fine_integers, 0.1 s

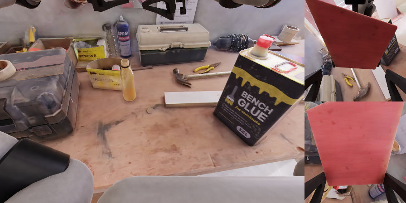R 511 67 364, 25 95 -18, 86 -13 48, 78. L 515 118 380, -7 -98 -17, -86 15 -49, 89. Base. Camera 64 59 439, 70 0 -71, 0 -100 0
51116,6696,36396,-12790,-16603,-16052,7820,51458,11833,38040,9294,-17566,14211,8902,0,0,0

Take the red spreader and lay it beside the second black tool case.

51089,6757,36501,-12783,-16602,-16065,3744,51466,11840,38033,9304,-17569,14224,9000,0,0,1
